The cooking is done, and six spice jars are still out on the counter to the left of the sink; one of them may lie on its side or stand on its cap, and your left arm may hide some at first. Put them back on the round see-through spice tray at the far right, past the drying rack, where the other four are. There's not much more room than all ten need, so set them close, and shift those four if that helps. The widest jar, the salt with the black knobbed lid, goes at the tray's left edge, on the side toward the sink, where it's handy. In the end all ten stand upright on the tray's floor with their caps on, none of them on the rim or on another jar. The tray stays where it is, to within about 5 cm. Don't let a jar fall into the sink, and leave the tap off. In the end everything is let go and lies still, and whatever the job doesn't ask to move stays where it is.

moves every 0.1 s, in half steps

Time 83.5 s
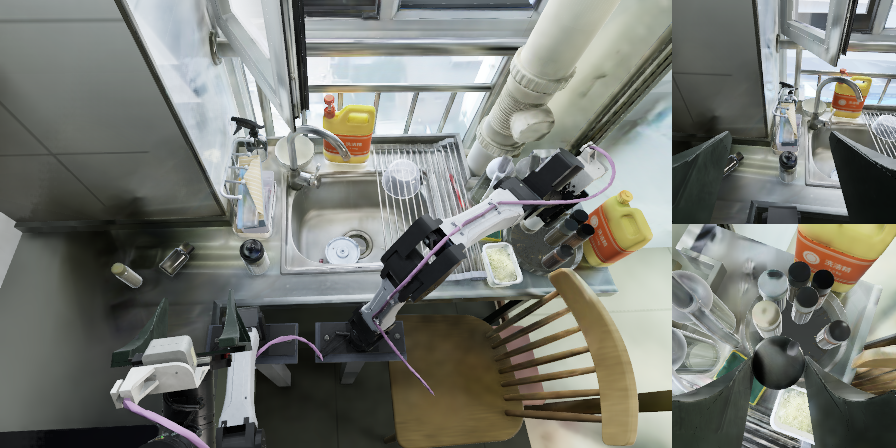C561 R637686368579550536542499409043 L459627292486481597599500514087

R562498482503518496490
R558496483503516496490
R558498481503514496490
R552504480502514498490
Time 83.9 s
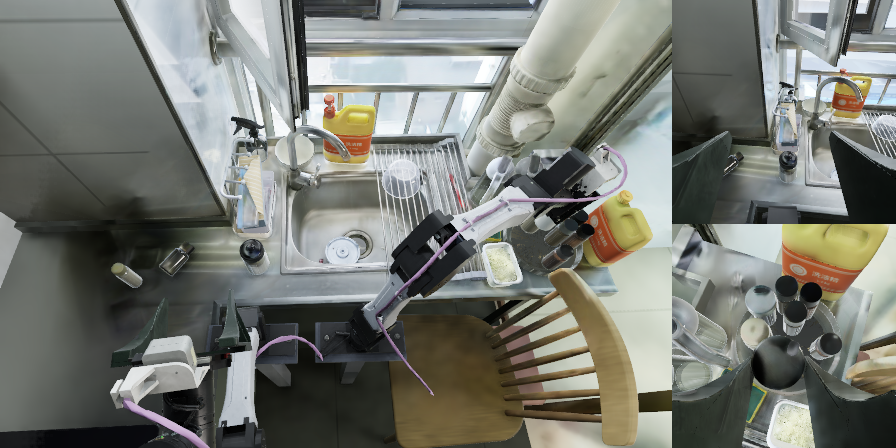C561 R644686368581549531536499407043 L459627292486481597599500514087

R546504481502512498490
R541502485502510498490
R537500484500510498490
R538500482500510498490
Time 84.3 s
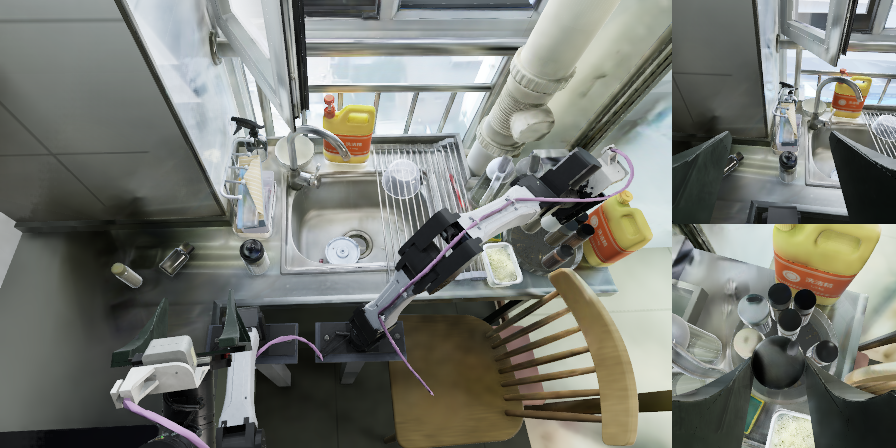C561 R648687367582549529533500406043 L459627292486481597599500514087

R536502482500510498490
R534506481500510500490
R527506482500508500490
R523504484500506500490
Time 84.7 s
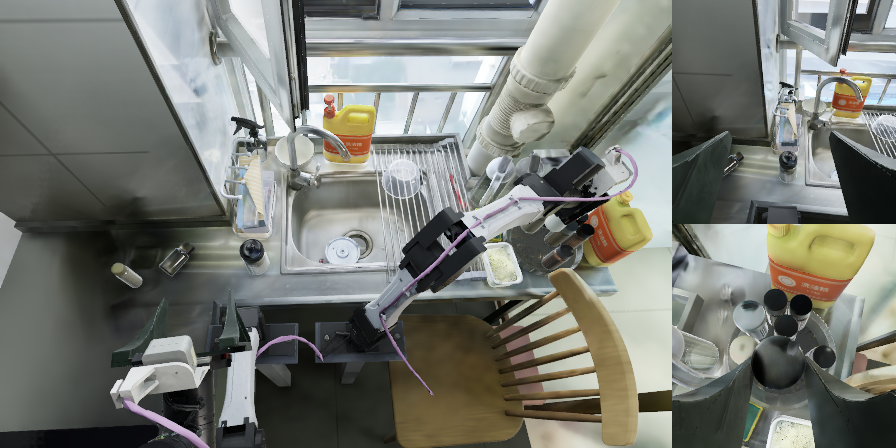C561 R650687367583549527531499405043 L459627292486481597599500514087

R519502483
R519502483
R519502483
R517502483
R514504486
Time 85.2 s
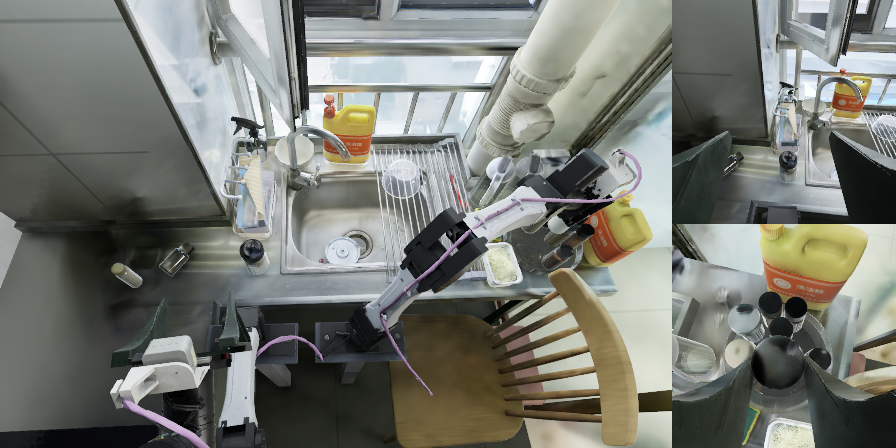C561 R652687366584548525529499404043 L459627292486481597599500514087

R507504493
hold
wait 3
R502498500
R504498501
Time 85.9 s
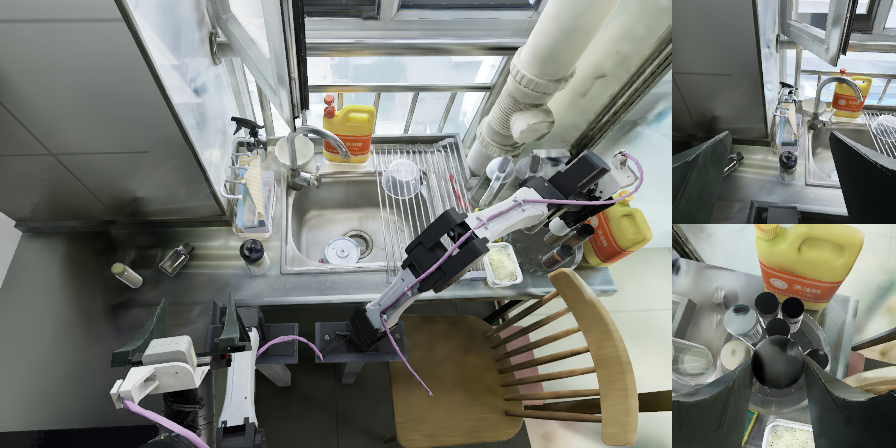C561 R652687365584549525529499404043 L459627292486481597599500514087

R508498499
R509502497500502500490
R501512496
R492520497
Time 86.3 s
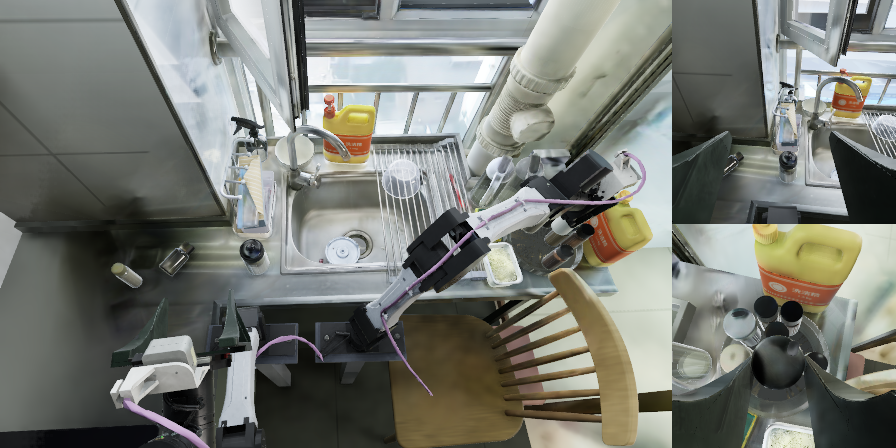C561 R654687365584548525528500404043 L459627292486481597599500514087

R487534496
R481552493
R477572490497500506490
R479574492
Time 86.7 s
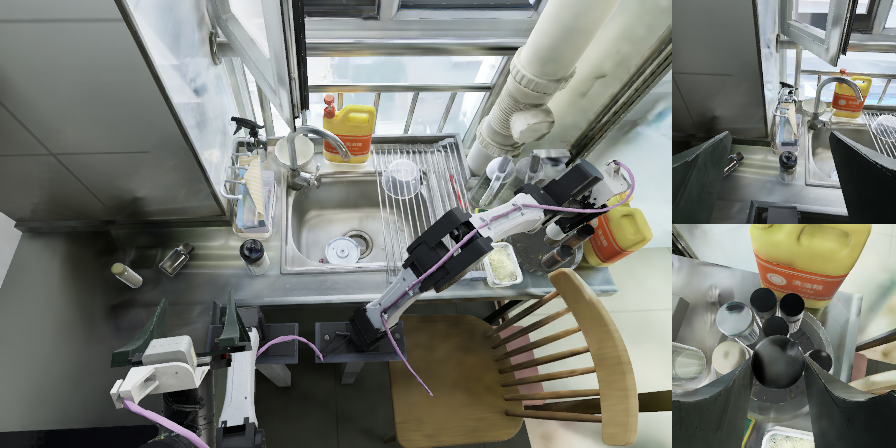C561 R654695365584548524528500404043 L459627292486481597599500514087

R485574495
R487576496
R488560498
R488566498497500506490
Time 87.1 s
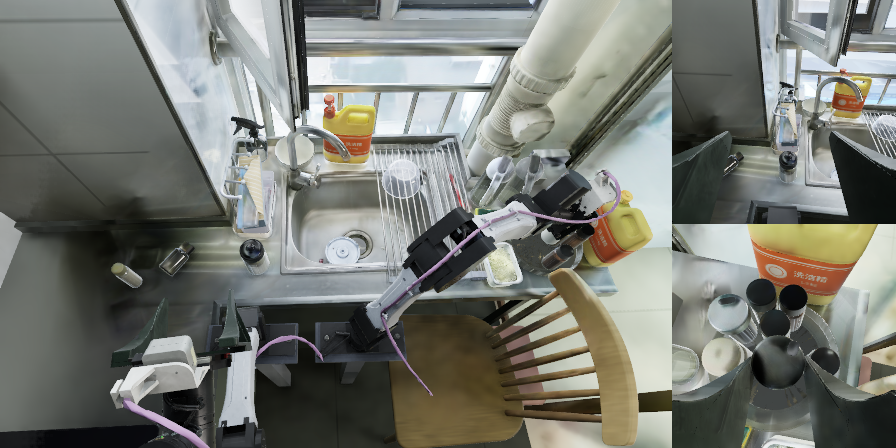C561 R654701365585545525528500404043 L459627292486481597599500514087

R490572498497500508490
R489570496497500508490
R487570496496500510490
R487562494497500508490
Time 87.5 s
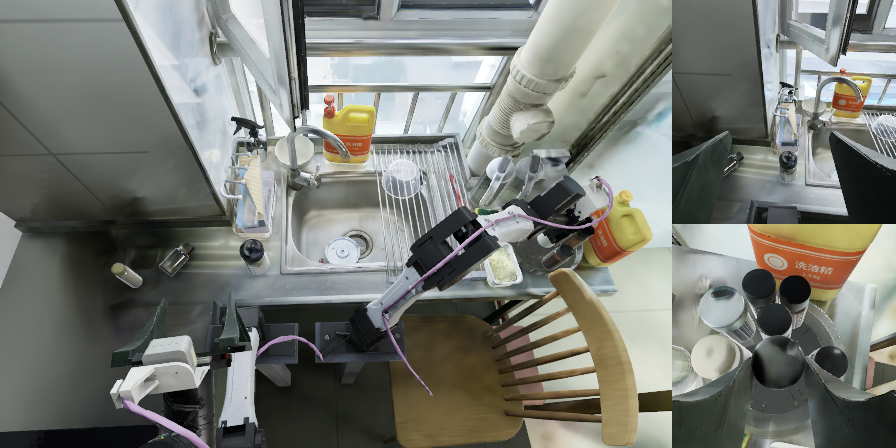C561 R654707365585546525528500404043 L459627292486481597599500514087

R489556494497500506490
R487550494497500506490
R487550494495500507490
R489550492495500507490
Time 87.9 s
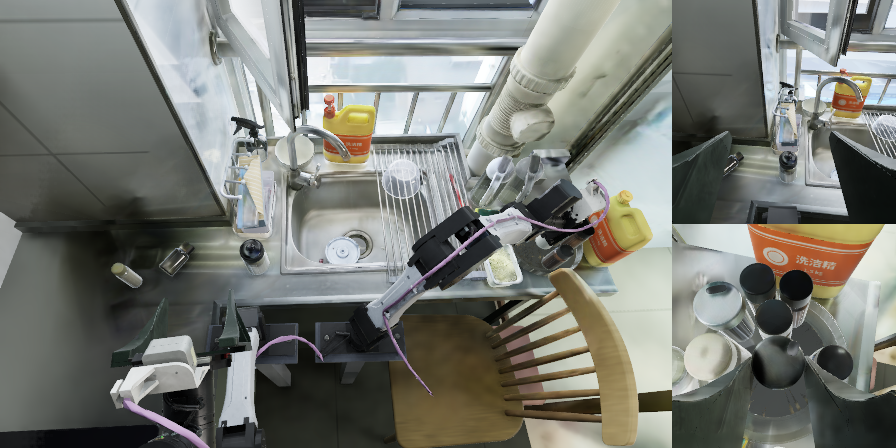C561 R655710366585546525528500404043 L459627292486481597599500514087

R489548492497500506490
R491546492497500506490
R491546492497500508490
R491542492495500507490
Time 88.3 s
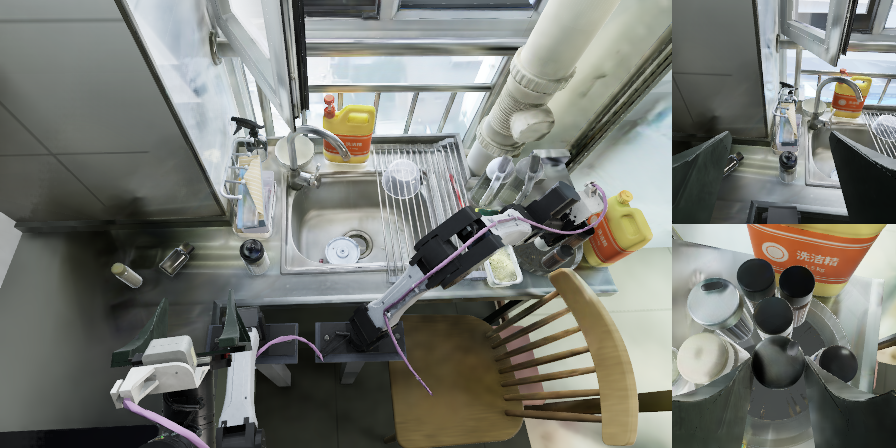C561 R655713366585546525528500404043 L459627292486481597599500514087

R491536494497500506490
R491526494
R491522494
R489524494
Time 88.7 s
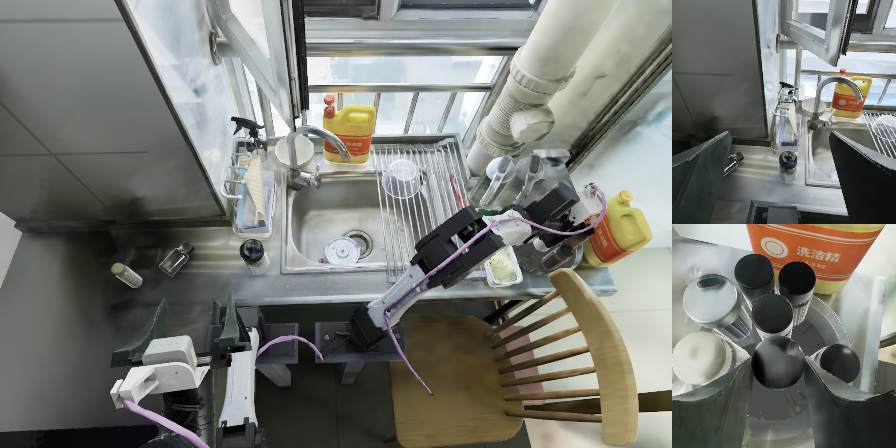C561 R655714366585547525528500404043 L459627292486481597599500514087

R489524494
R489524494
R491518494
R496508497
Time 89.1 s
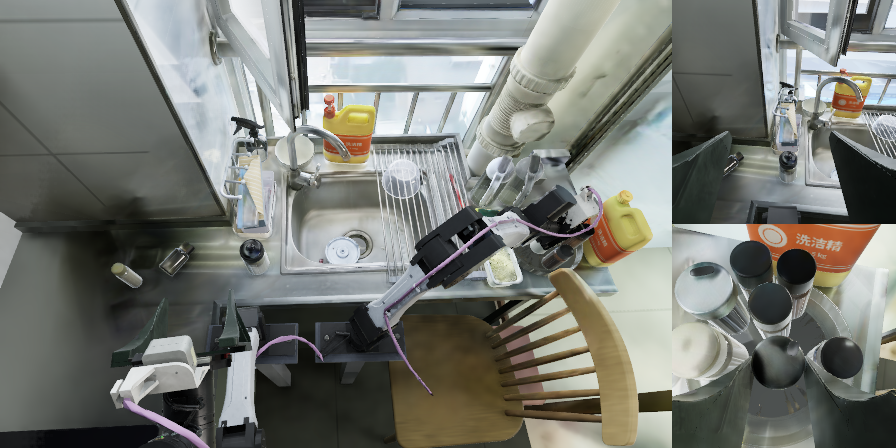C561 R654717365584548524528500404043 L459627292486481597599500514087

hold
hold
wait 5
R498502500500498502514
R498502500500498502507
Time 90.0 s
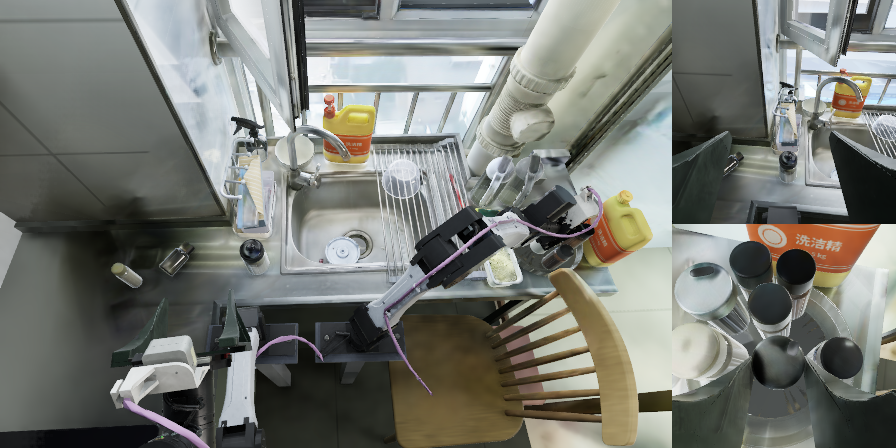C561 R654717365584548524527500404048 L459627292486481597599500514087

R498502500498498502506
hold
R497502504
R497502504
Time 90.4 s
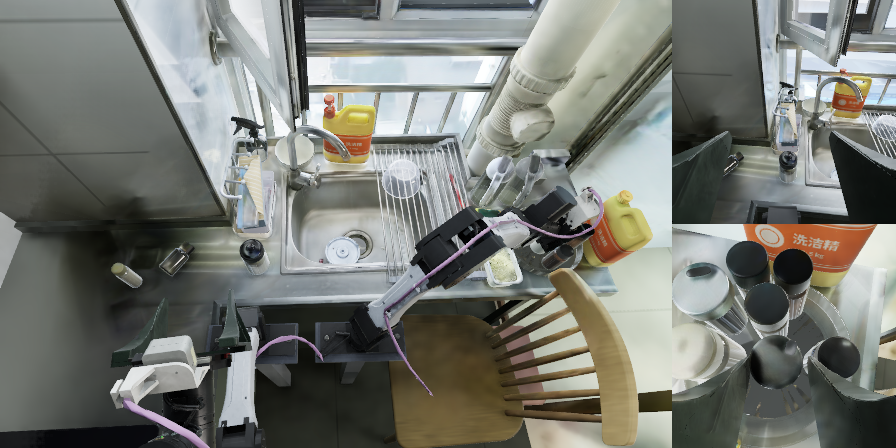C561 R654717364584548524527500404050 L459627292486481597599500514087

R497500504
R501476506503498496500
R505452509506498491500
R501426506506500491500
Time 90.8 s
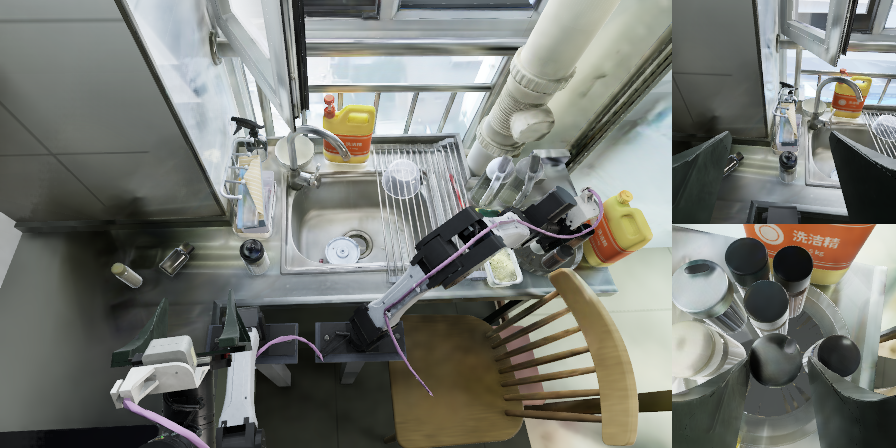C561 R654717364584550523527499404050 L459627292486481597599500514087

R497404506506500491500
R489378506506498489500
R486354510509494485500
R463366512509488485500
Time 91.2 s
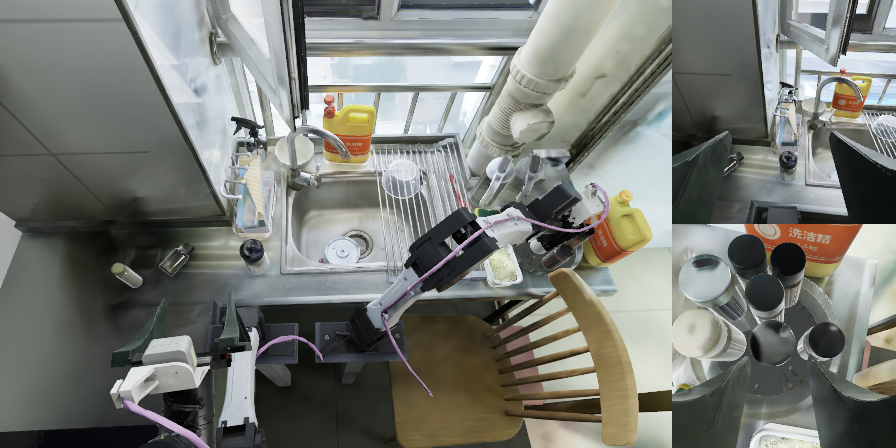C561 R650709362582553523528499404050 L459627292486481597599500514087

R443392515506482487500
R425422514503478492500
R408456517500472498500
R403474520500470498500
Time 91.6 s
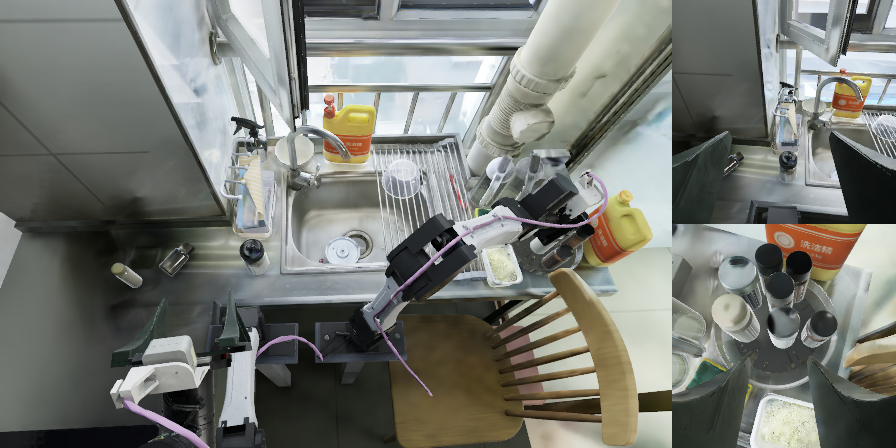C561 R639699361581550531536499407050 L459627292486481597599500514087

R405478521500468498500
R405474521501468496500
R403470522501468496500
R405472521501468496500
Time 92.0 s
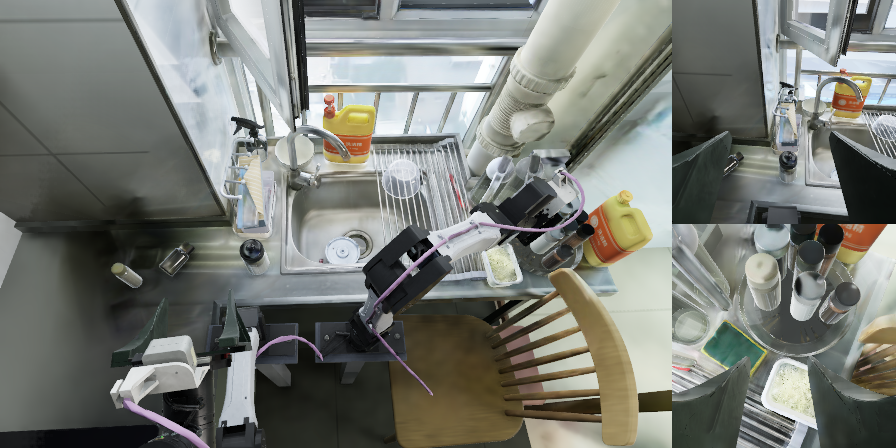C561 R625698362575551541549499413050 L459627292486481597599500514087

R405472521503468496500
R404476518503468496500
R406478519500470498500
R406478519500470498500
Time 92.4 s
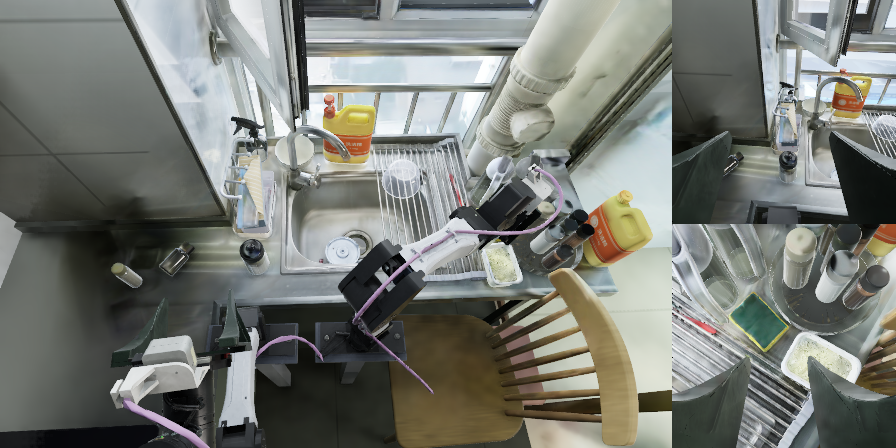C561 R611696363568552551561499420050 L459627292486481597599500514087

R406478519503468496500
R406482517503470496500
R404482516503470496500
R404484514500470498500
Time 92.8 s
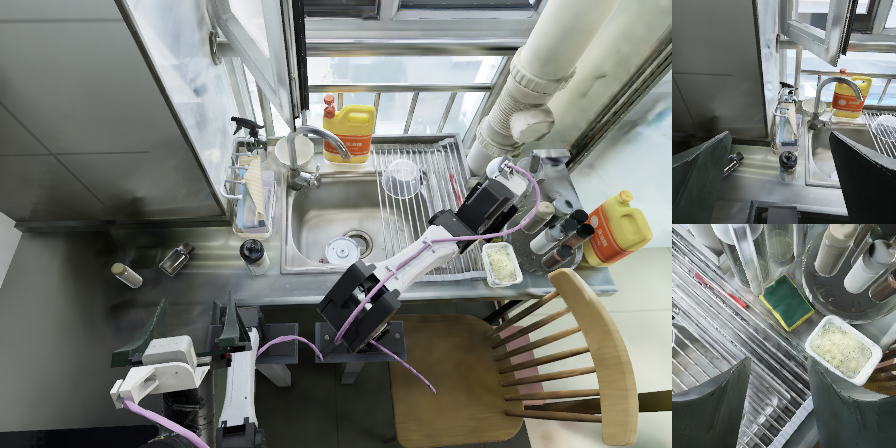C561 R596694364560552560571499430050 L459627292486481597599500514087

R407484513500470498500
R409482513502470498500
R407484513502470498500
R407486511502470498500
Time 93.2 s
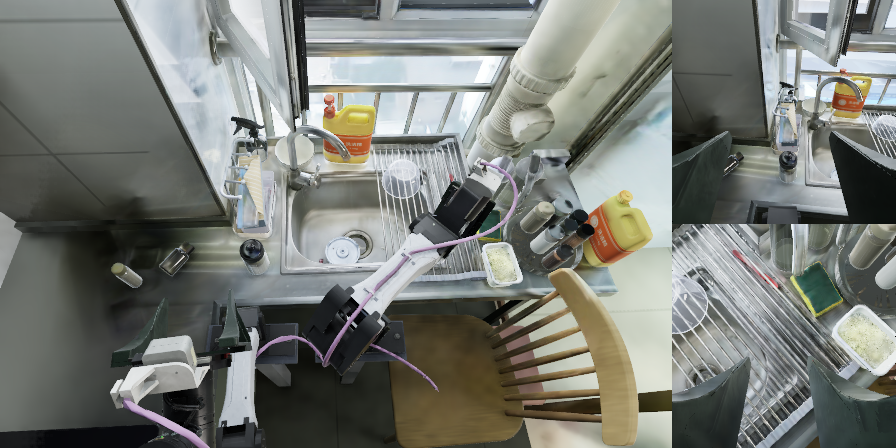C561 R582692365551552568580499441050 L459627292486481597599500514087

R407486511502470498500
R407488511502470498500
R409488511500472498500
R409490509500472500500
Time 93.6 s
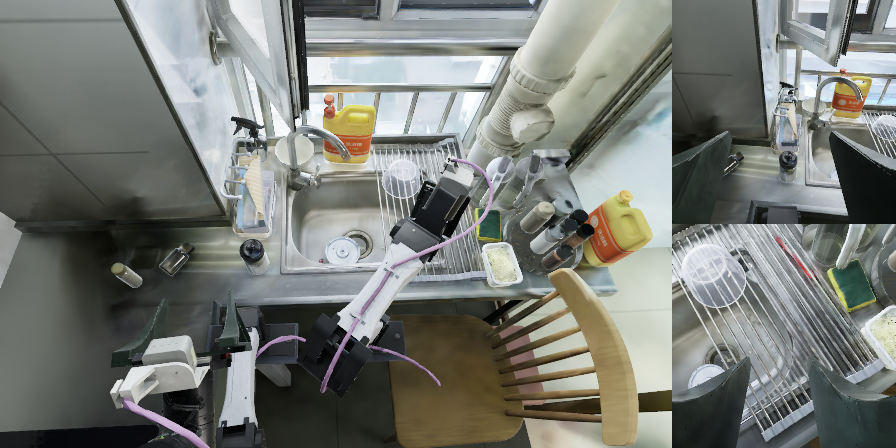C561 R567690366539553575589499454050 L459627292486481597599500514087

R410490507500474500500
R414490504502476498500
R415490502502478498500
R417490500500480500500
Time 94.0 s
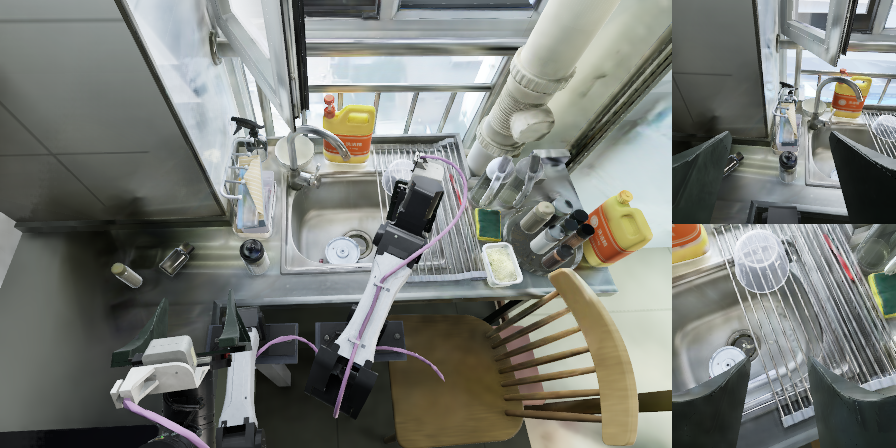C561 R551689367525553581596499471050 L459627292486481597599500514087

R421492499500482502500
R423490499502484500500
R421486499504484501500
R426486496502486500500
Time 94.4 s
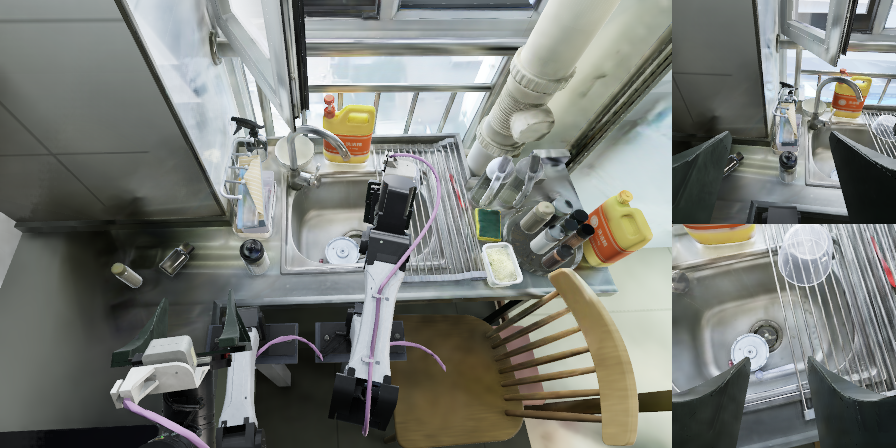C561 R536689367512554583599499486050 L459627292486481597599500514087

R428488494502488500500
R426486496502488500500
R430480494504488501500
R430478494506488501500
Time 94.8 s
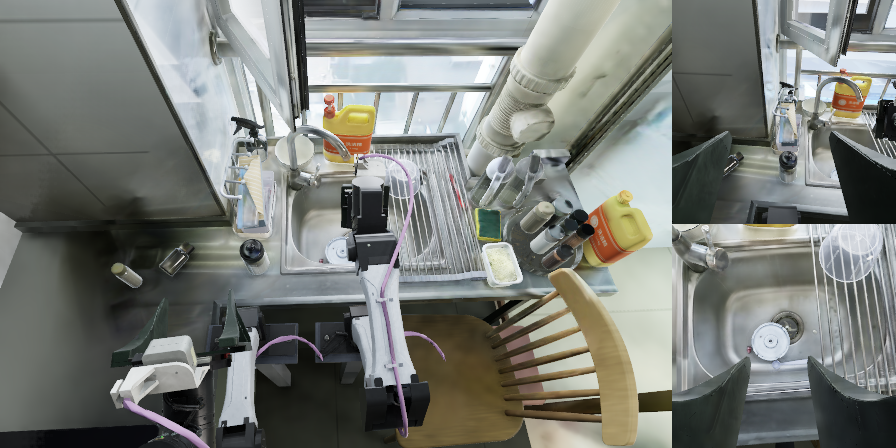C561 R521690366500556583600499500050 L459627292486481597599500514087

R428474494508488501500
R430474494508488501500
R430474494506490503500
R428472494506490503500
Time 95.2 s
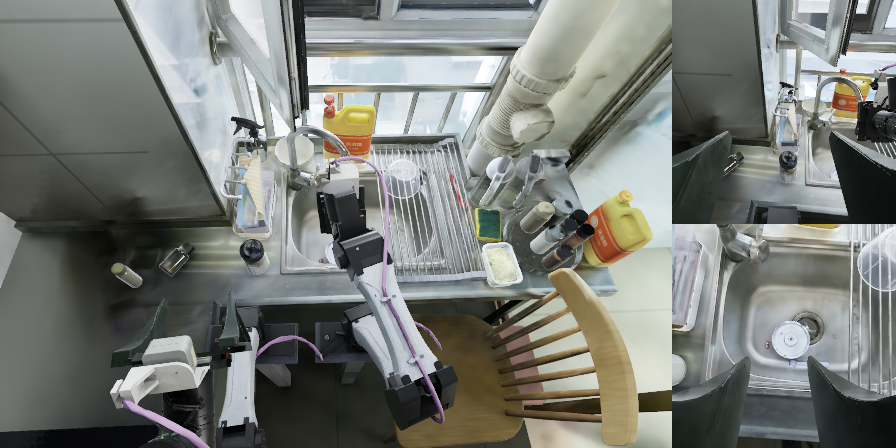C561 R507690363489557582599499514050 L459627292486481597599500514087

R428472494508490503500
R428472492508488503500
R426470492508488503500
R426468494509488506500
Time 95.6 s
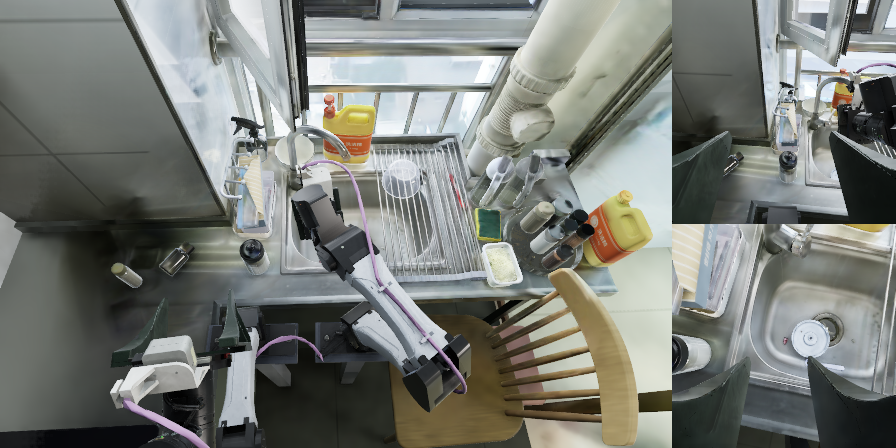C561 R494692360479559578596497527050 L459627292486481597599500514087

R422470495509488506500
R418470494509488508500
R420466495509488508500
R418464492509486510500
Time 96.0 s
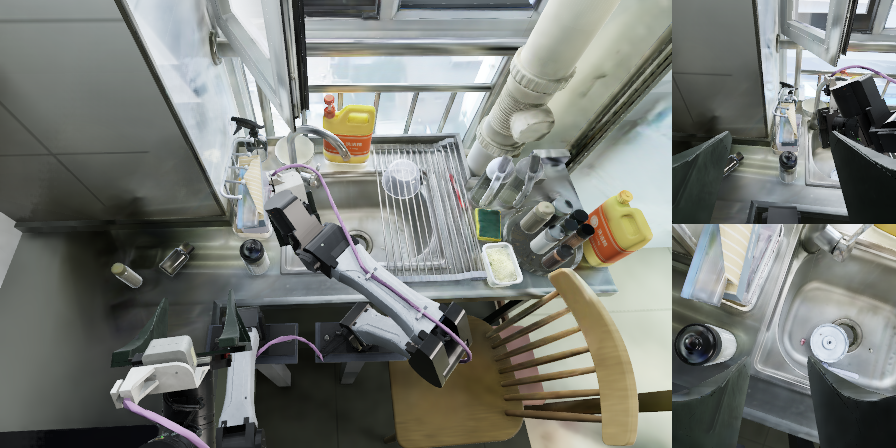C561 R481693357471560575592496539050 L459627292486481597599500514087

R414466492509486510500
R414466492509484510500
R412468491509484510500
R411468489507484509500
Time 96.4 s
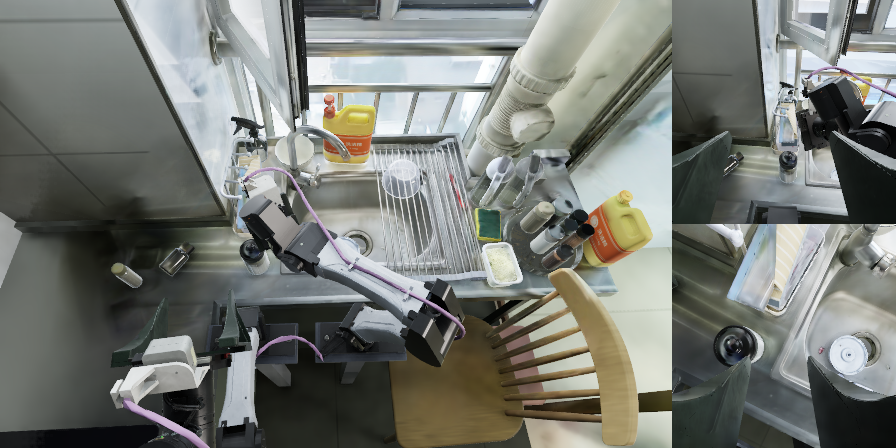C561 R468694355462560570587497550050 L459627292486481597599500514087

R411468489507484509500
R409470489507482509500
R407470486505480509500
R407470484505478507500
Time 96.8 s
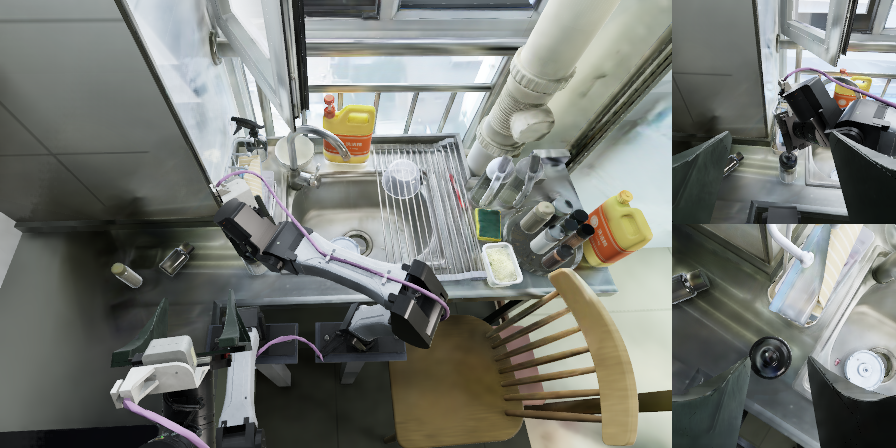C561 R455694352455560566581497558050 L459627292486481597599500514087

R402470479505476509500
R398472477505474509500
R400474477503474507500
R400474477503474507500
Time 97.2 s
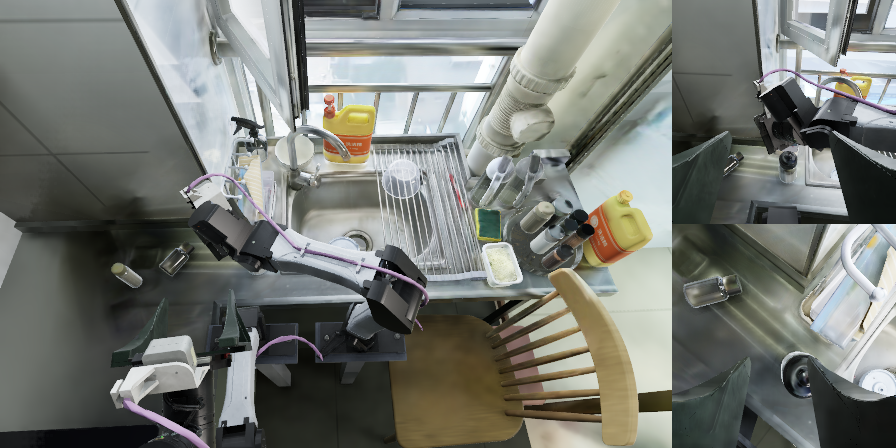C561 R441695350447560560574497568050 L459627292486481597599500514087

R396472476503472509500
R399472475503472509500
R397476472503472509500
R396478470503470507500
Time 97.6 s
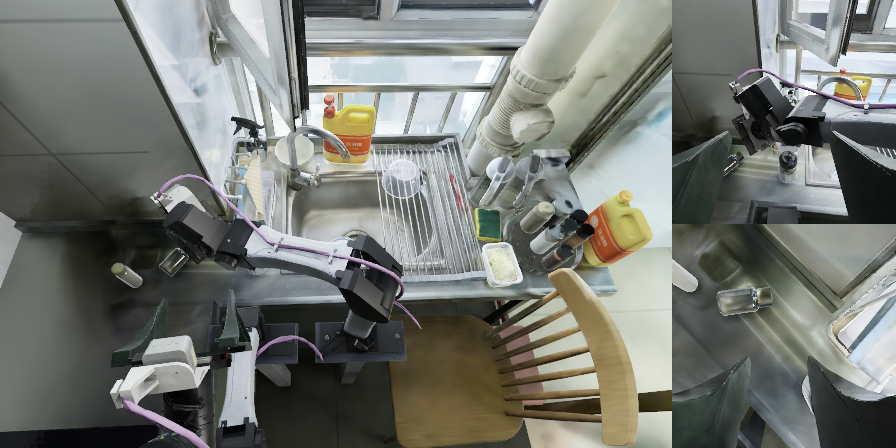C561 R427696347440561552565498576050 L459627292486481597599500514087

R397478471501470506500
R397480471501470508500
R396480468503470509500
R398484467503470509500
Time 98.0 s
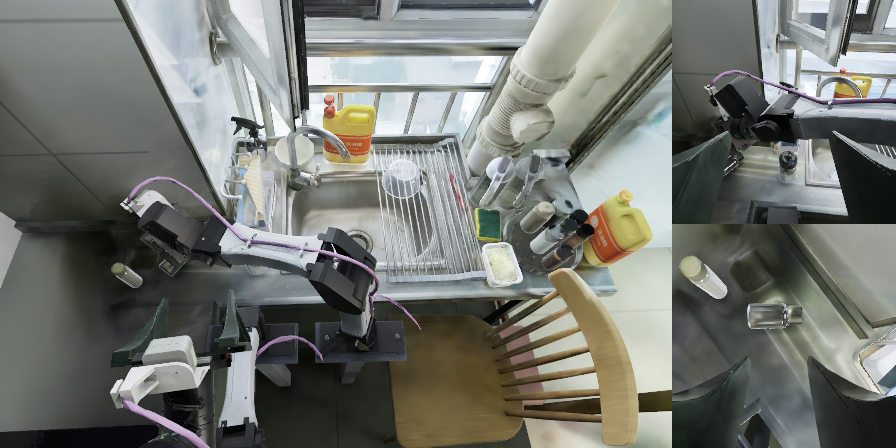C561 R413697344434562543554499584050 L459627292486481597599500514087

R396490466503470507500
R396494466501470506500
R398494467501472508500
R402502465501472508500
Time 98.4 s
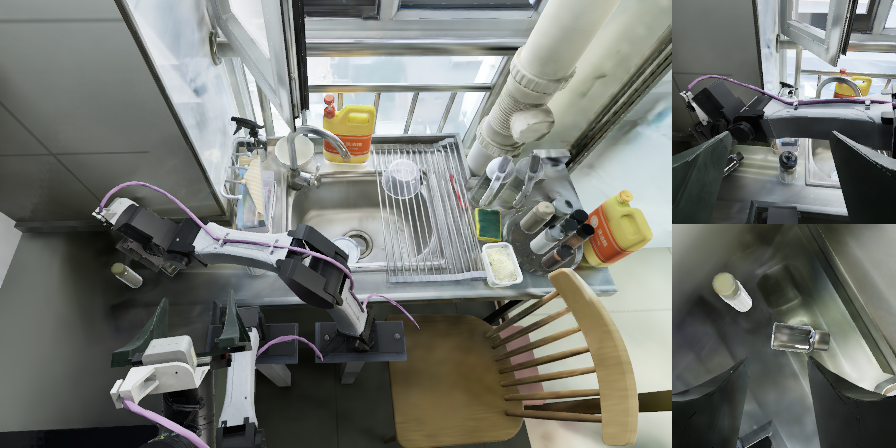C561 R400701341430562534543499590050 L459627292486481597599500514087

R404506466503472509500
R408508466503474507500
R432500470503480507500
R440496474501482506500
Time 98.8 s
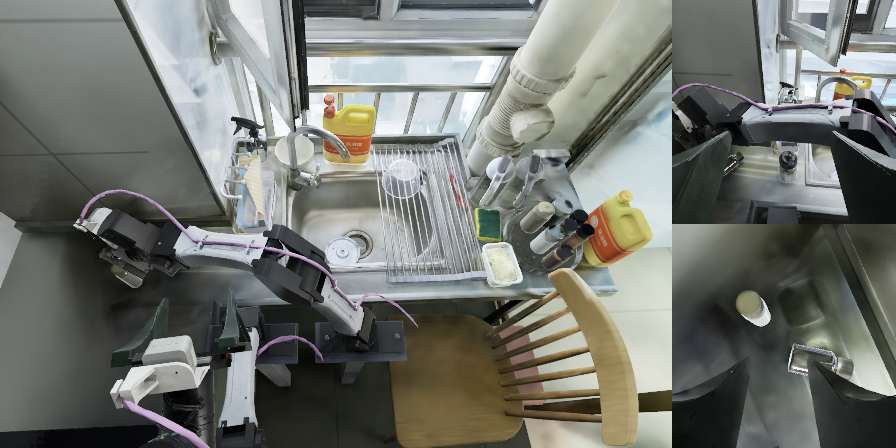C561 R390706339427563527534499594050 L459627292486481597599500514087

R445492477503484509500
R445494477503486509500
R451500476501486506500
R453498476501488506500
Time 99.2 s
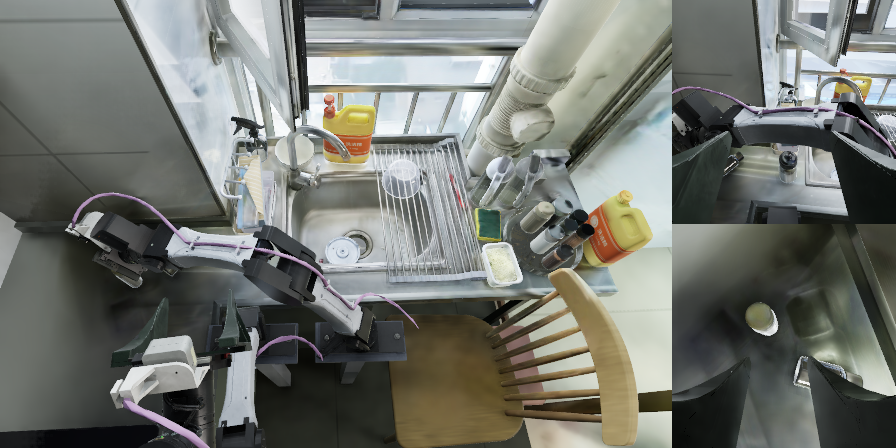C561 R385709338426563523529500596050 L459627292486481597599500514087

R459492479501488508500
R461490479503490509500
R461488479503490509500
R461488481503490509500
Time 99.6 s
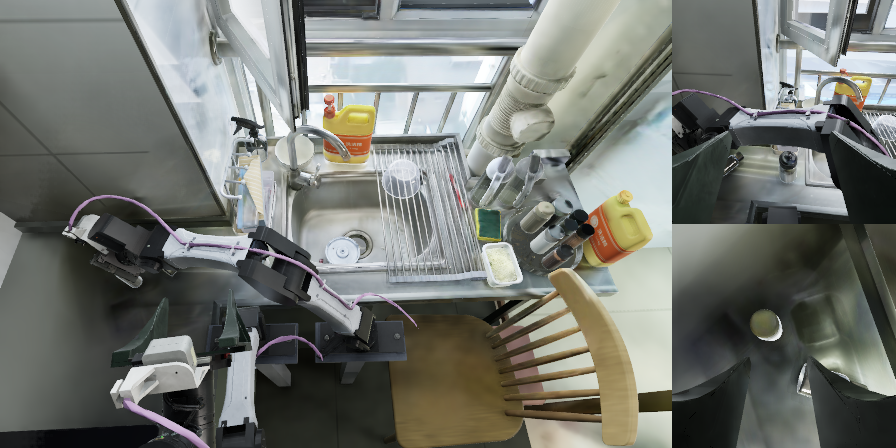C561 R382710337425563521527500596050 L459627292486481597599500514087

R461488479503490509500
R467486480503492509500
R471484481501494508500
R474482484501494508500
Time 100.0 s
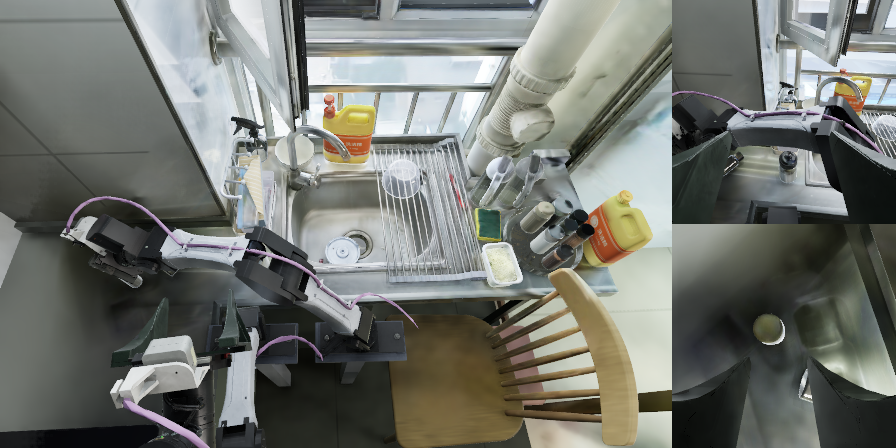C561 R381711337425563520525500597050 L459627292486481597599500514087

R474480484501494508500
R474482485501496506500
R474482485503496507500
R482488487501496506500
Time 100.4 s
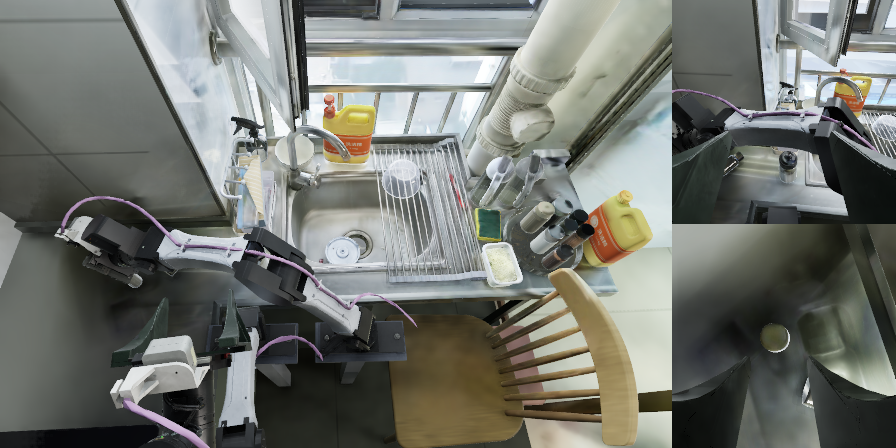C561 R378709335423561519524500597050 L459627292486481597599500514087

R491494490
R496498497
hold
hold
R491512503500500500507
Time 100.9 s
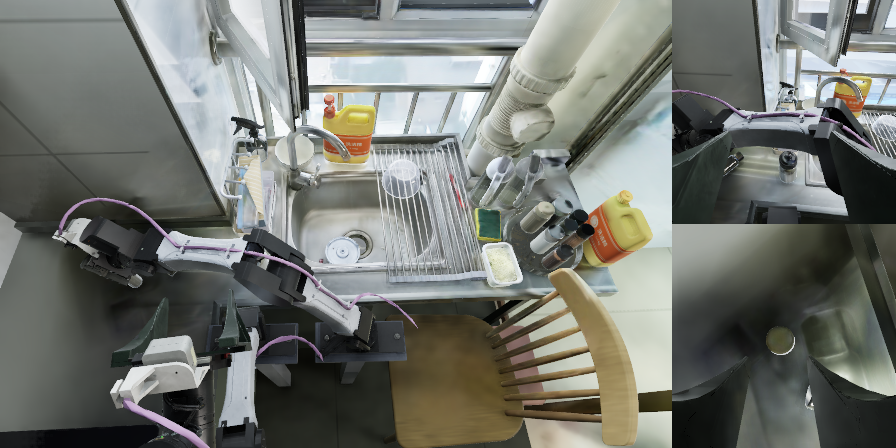C561 R378709335422560518523500597051 L459627292486481597599500514087

R485522504500500500507
R487524504
R491524505
R489516504
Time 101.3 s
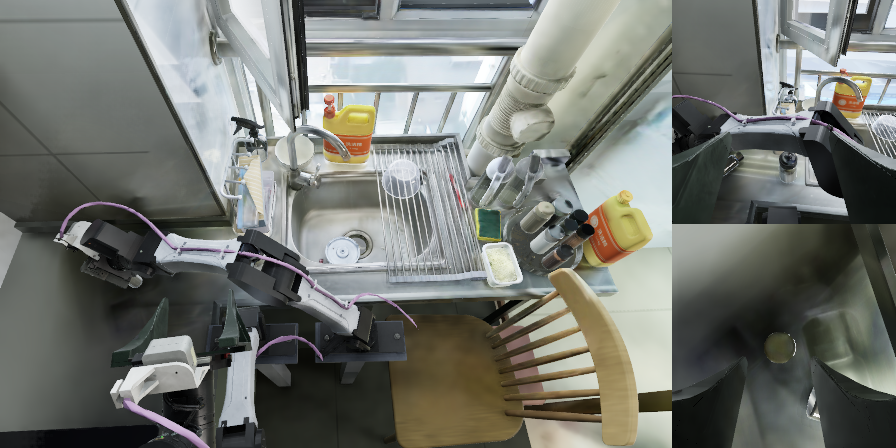C561 R376714335423561518523500597057 L459627292486481597599500514087

R489512504
R491512505
R491512505
R491512505
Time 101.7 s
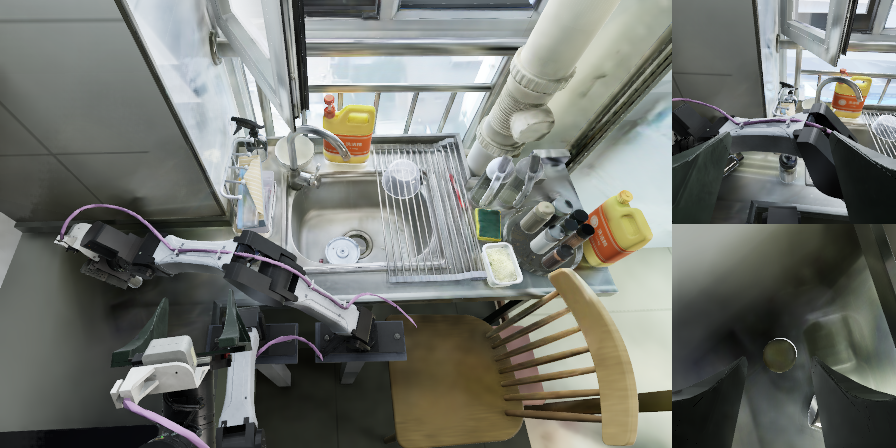C561 R374716336423561518523500597057 L459627292486481597599500514087

R491512505
R493508503
R497504504
hold
